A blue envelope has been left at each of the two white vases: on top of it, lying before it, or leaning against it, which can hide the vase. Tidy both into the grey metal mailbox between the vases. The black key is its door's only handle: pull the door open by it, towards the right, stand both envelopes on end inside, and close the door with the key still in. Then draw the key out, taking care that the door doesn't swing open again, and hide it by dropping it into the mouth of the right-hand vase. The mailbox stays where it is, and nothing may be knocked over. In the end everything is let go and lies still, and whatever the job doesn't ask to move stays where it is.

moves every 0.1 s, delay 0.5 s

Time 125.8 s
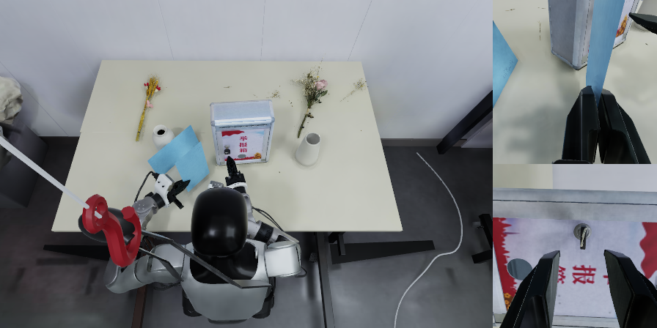C562 R488722373474502596499400502031e533732303 L456730357566525571574496433001e416718279

R499500503499503500500
R498500506499505500500
R497501512500507499500
R498501517500508499500
R499501520500506499500
R501501521500504499500
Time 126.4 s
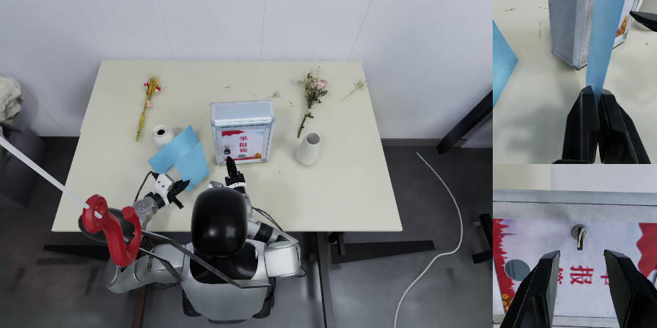C562 R487721373474502597499400501031e532732304 L456730357566525571574496433001e416718279

R501503517
R499503512
R499502507
R499501504
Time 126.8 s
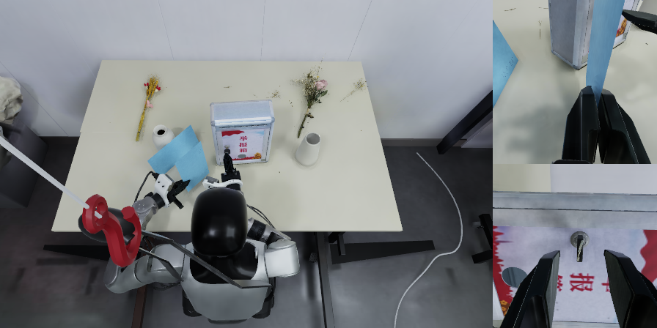C562 R485721376481502598499400502031e527732306 L456730357566525571574496433001e416718279

R499500502
R499499502
R499499502
hold
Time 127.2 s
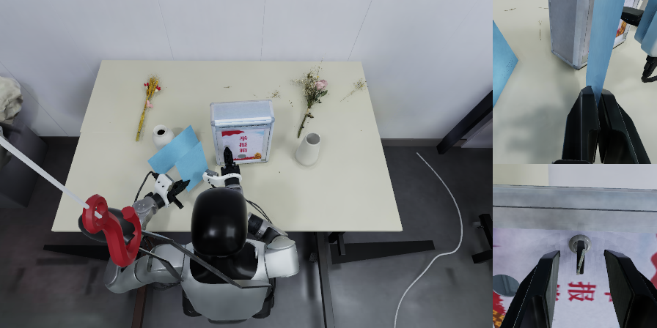C562 R486721381484502599498400501031e524731308 L456730357566525571574496433001e416718279

hold
hold
hold
hold
